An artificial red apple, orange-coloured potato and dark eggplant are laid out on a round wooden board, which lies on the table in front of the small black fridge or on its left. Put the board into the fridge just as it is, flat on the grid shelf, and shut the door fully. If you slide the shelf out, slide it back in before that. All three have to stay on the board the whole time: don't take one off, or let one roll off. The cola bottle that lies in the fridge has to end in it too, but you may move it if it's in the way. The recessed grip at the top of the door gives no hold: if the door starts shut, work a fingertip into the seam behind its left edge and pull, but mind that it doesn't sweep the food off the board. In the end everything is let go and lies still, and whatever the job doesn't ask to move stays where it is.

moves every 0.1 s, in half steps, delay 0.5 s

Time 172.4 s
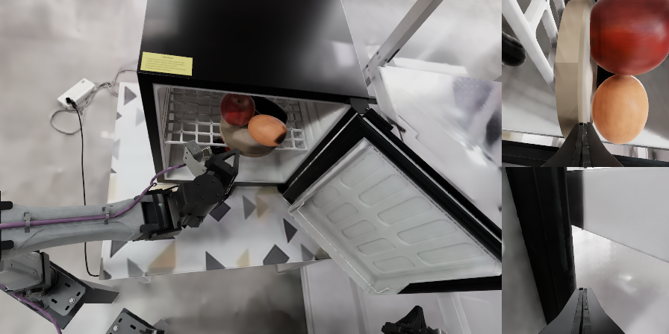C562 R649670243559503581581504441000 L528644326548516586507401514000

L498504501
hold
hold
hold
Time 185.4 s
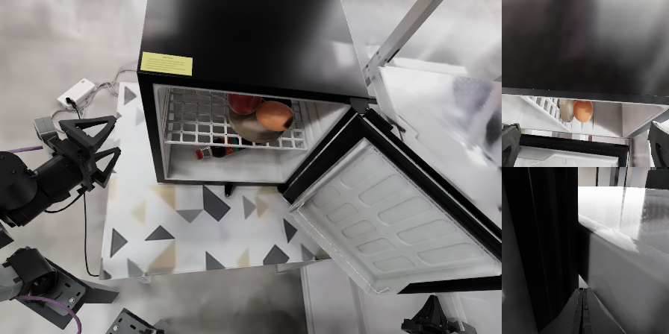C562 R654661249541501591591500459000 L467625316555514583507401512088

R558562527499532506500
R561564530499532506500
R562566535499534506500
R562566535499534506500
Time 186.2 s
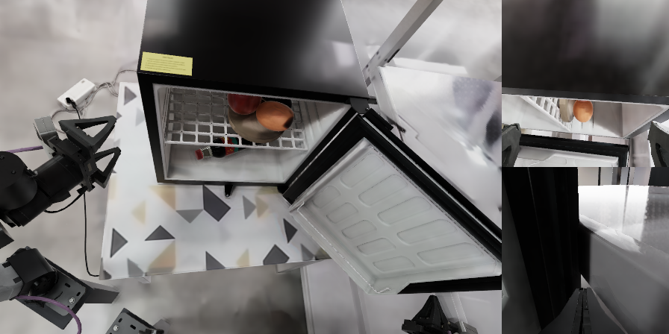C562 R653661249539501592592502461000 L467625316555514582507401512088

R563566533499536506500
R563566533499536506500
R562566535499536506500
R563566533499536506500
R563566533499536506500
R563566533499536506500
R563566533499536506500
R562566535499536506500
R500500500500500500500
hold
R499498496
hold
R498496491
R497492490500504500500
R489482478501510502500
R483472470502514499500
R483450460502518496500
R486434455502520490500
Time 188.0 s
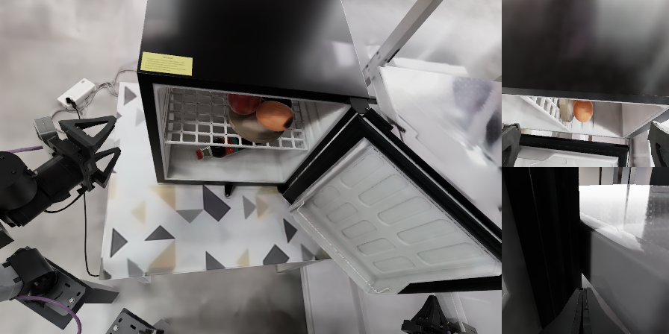C562 R653661249539501592592502461000 L467625316555514582507401512088

R494422464504520489500
R498418476505518491500
R503416487505516493500
R504416492507516496500
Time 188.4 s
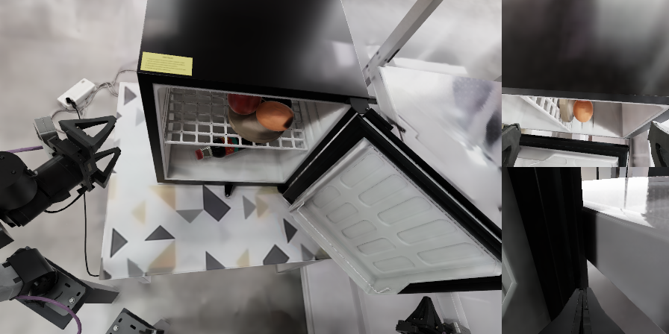C562 R651663248542503591591507458000 L467625316555514582507401512088

R505416496509516498500
R507412496509516498500
R514422501507516496500
R519428510506516498500
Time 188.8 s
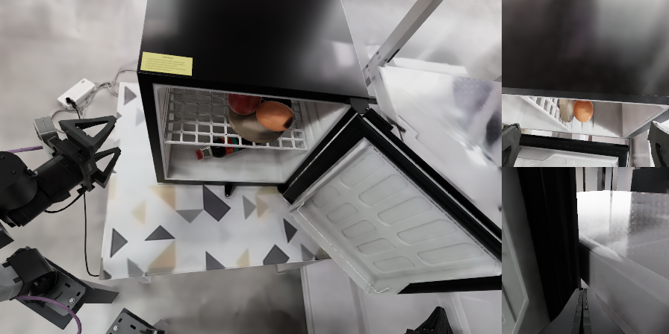C562 R649652243549500587587503451000 L467625316555514582507401512088

R525448524506516501500
R531468534505514503500
R533490537504512505500
R539512535504512507500
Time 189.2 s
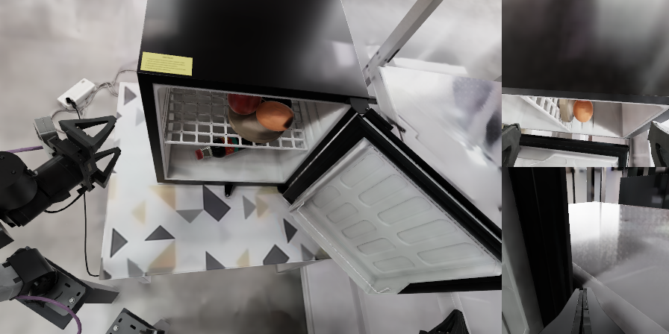C562 R650642241555496583583502445000 L467625316555514582507401512088

R546546527503512513500
R551574521502510519500
R547584513501508520500
R541576513501508517500
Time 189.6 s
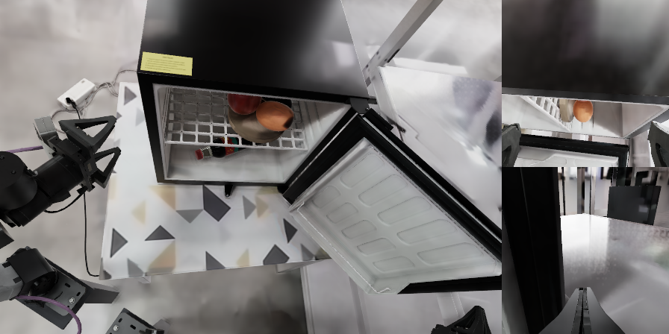C562 R652630245560492580580499440000 L467625316555514582507401512088

R534562513500506513500
R530552517500506510500
R527550517501504507500
R527554517499504508500
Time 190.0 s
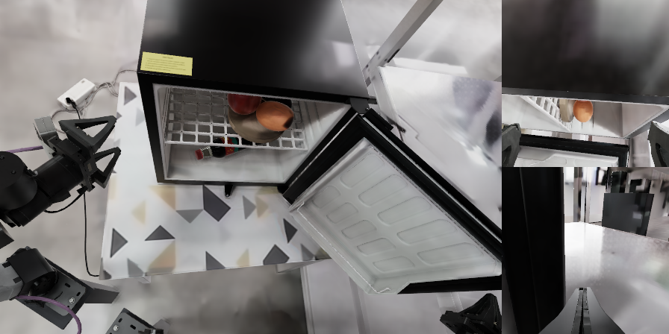C562 R656628250563491577577499437000 L467625316555514582507401512088

R527556514499504508500
R526556510500502510500
R524556507500502510500
R521554506500502510500
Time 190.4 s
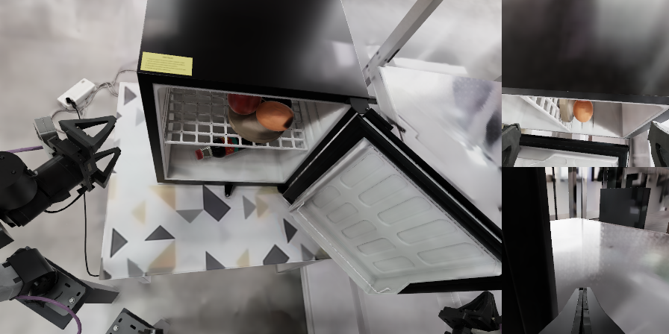C562 R657629251565492576576500435000 L467625316555514582507401512088

R519554508500502510500
R519552508500502510500
R519552508500502510500
R518550506500502510500
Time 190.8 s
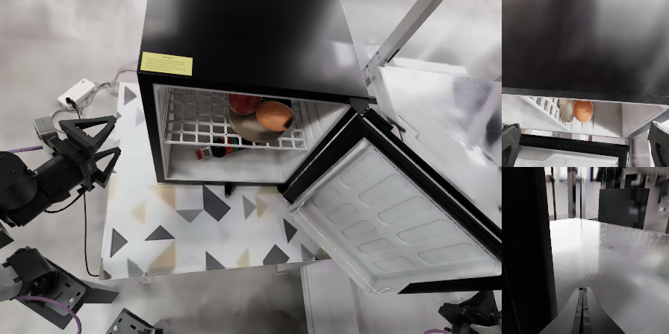C562 R659630252565492576576500435000 L467625316555514582507401512088

R511536504499500508500
R506514501
R499494498
R496482498
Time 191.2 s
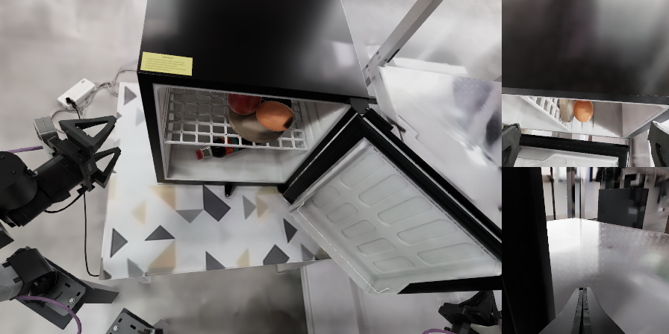C562 R659631252565492575576500434000 L467625316555514582507401512088

R496488498
R496488498
R496488498
R496488498
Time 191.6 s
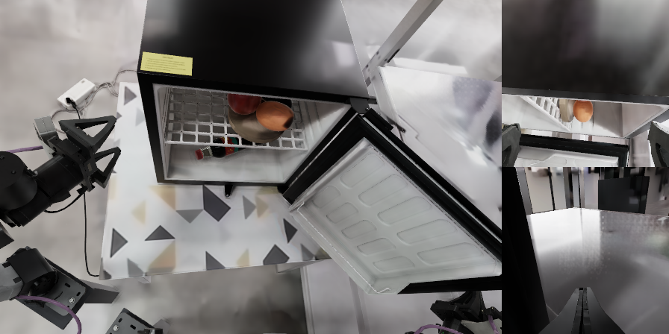C562 R661638253566496575575505434000 L467625316555514582507401512088

R496488498
R496490498
R496490498
R496490498
R486492509500492497500
R475492520497482497500
R470492530497478497500
R468490534497476497500
R466490538497478497500
R466490543497476497500
R465496539499476498500
R461492534497474497500
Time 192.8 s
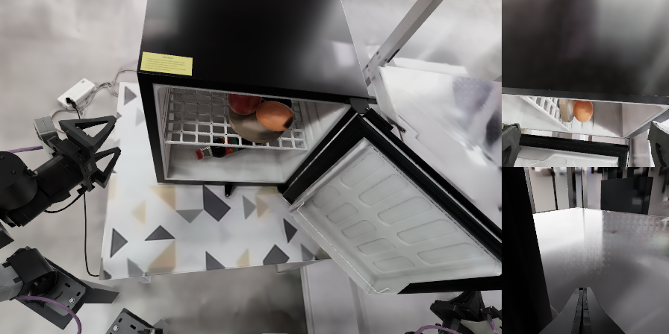C562 R660638254563496577577504437000 L467625316555514582507401512088

R458490519497474497500
R450490512495470497500
R443490506494466499500
R436486501493464501500
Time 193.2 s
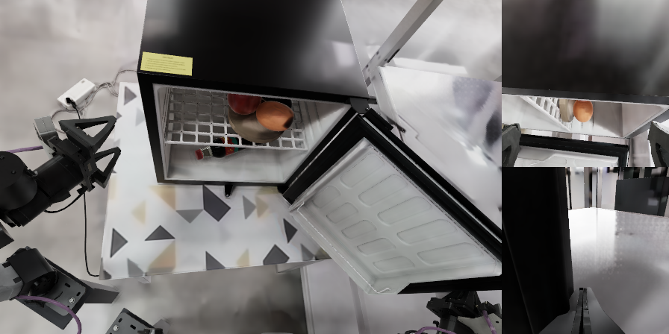C562 R657638257556496583583503444000 L467625316555514582507401512088

R429492496495460507500
R427498493495458512500
R430502487497464518500
R435504484496470521500
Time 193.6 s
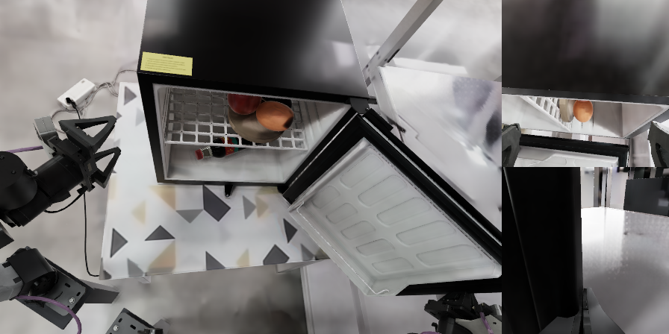C562 R654638256550497587587501450000 L467625316555514582507401512088

R438498475495482522500
R441492469494494521500
R442486464494502518500
R446482469494504515500
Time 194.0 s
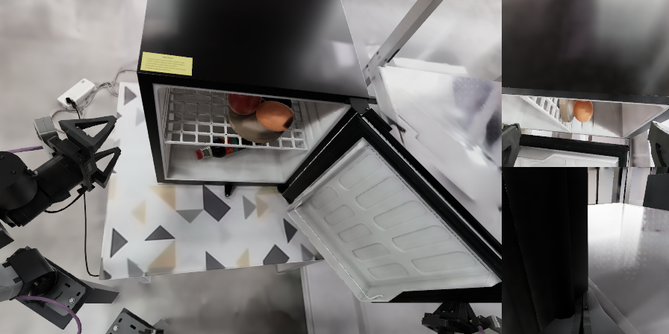C562 R648639253540500592592502460000 L467625316555514582507401512088

R454480473495504509500
R469492481498504507500
R476504483498504510500
R480508485499504508500
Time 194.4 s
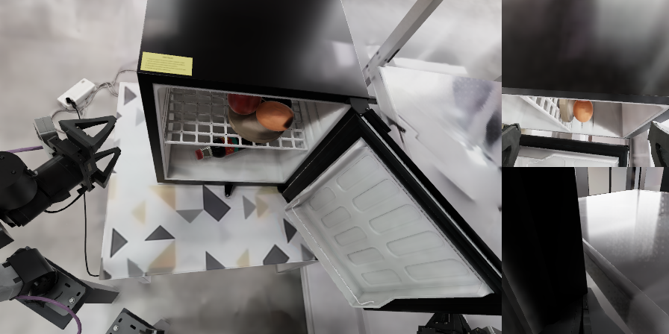C562 R642640248534506594593510465000 L467625316555514582507401512088

R480500482498504507500
R479494481499504506500
R482488484
R480490485498504504500
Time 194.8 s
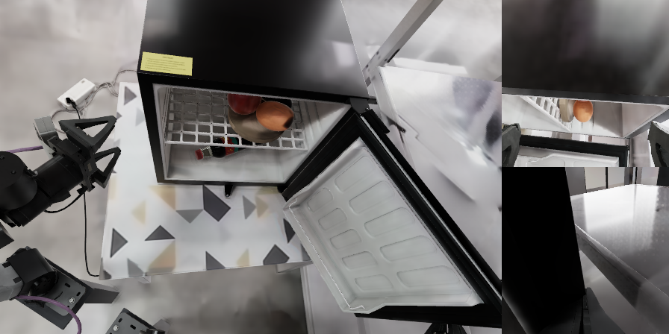C562 R636636244536509593592513463000 L467625316555514582507401512088

R480494488498504504500
R481496490498504504500
R485498491
R489496493
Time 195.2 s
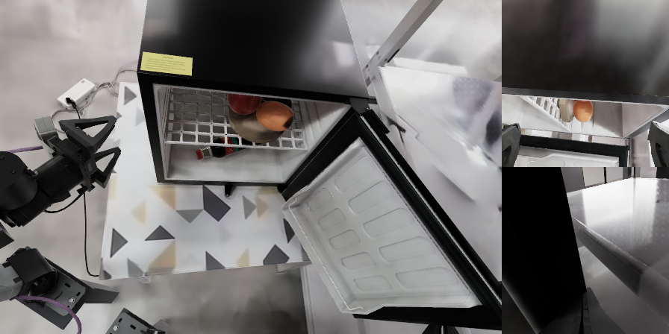C562 R634637242537511592591515462000 L467625316555514582507401512088

R491498495
R492498496
R492498496
R492494496
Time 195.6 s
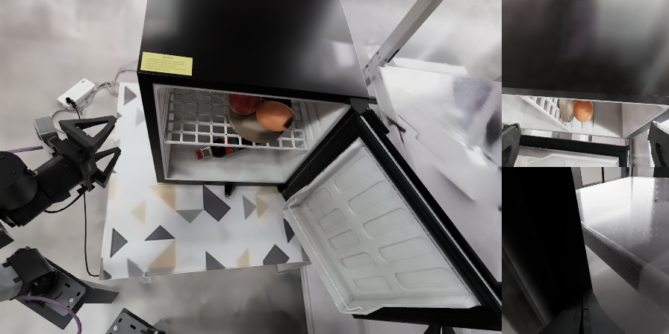C562 R632637241538512592591515460000 L467625316555514582507401512088

R495494497
R497498500
hold
hold
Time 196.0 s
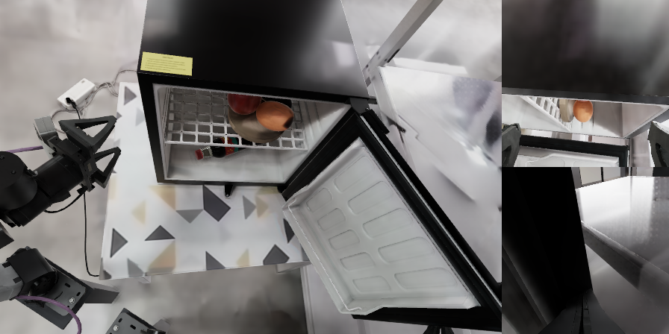C562 R632637241539512591590515460000 L467625316555514582507401512088

hold
hold
hold
R503502495500502500500
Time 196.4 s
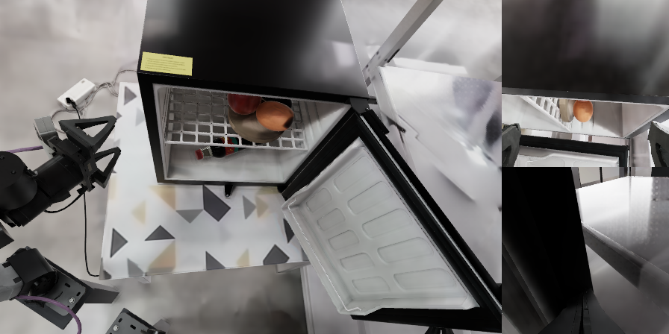C562 R631636240539512591590516459000 L467625316555514582507401512088

R507502489500504500500
R512502477500508500500
R517502468500514497500
R528502472500516497500
R537500482499516496500
R542490504498512494500
R545492517499508496500
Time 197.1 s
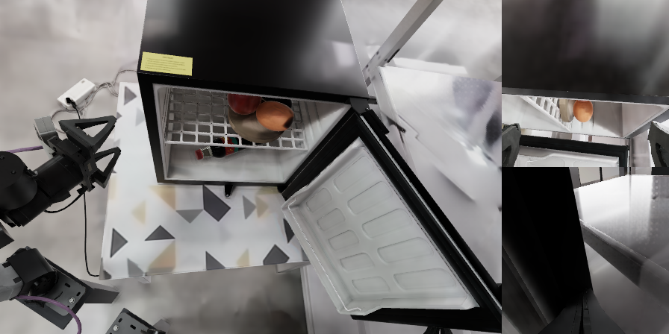C562 R631637240539512591590516459000 L467625316555514582507401512088

R540500527500500497500
R534522542501492502500
R519542542502486509500
R501550536503482513500
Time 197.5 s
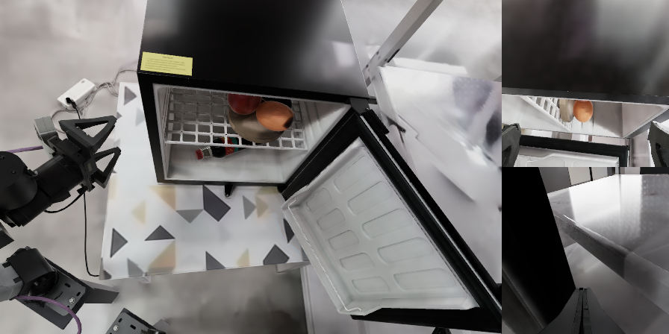C562 R634637236545513588587517453000 L467625316555514582507401512088

R482544525503480513500
R471536518503480510500
R461532506502486509500
R453526497500492510500
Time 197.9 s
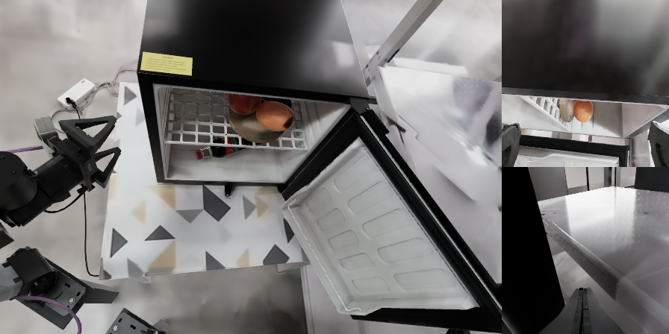C562 R637631240546511588588510453000 L467625316555514582507401512088

R441514488498496510500
R430488487498496504500
R422480487497498503500
R418486485497498503500
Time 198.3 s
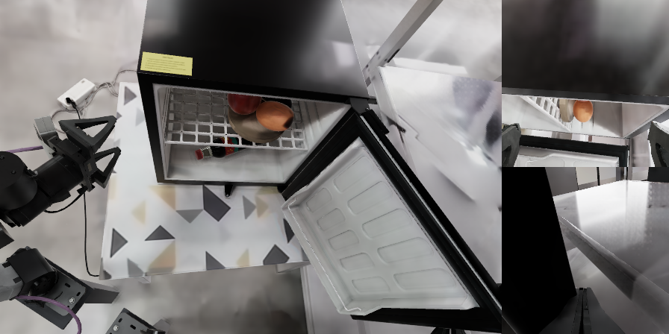C562 R634634242540512591590514459000 L467625316555514582507401512088

R415490487498498504500
R413498486498500507500
R408502485498500507500
R408502485498502507500
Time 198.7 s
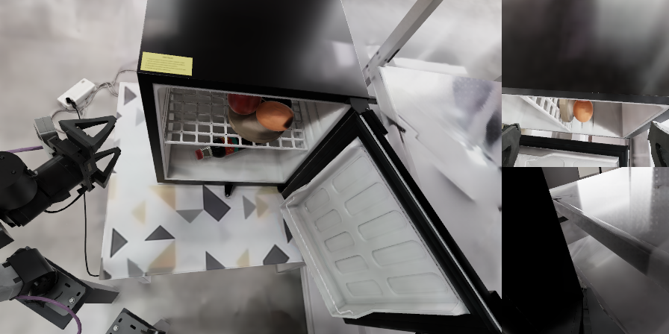C562 R626638240539517590589520458000 L467625316555514582507401512088

R427502490
R428500494499502506500
R427502496498502507500
R428508494499502508500
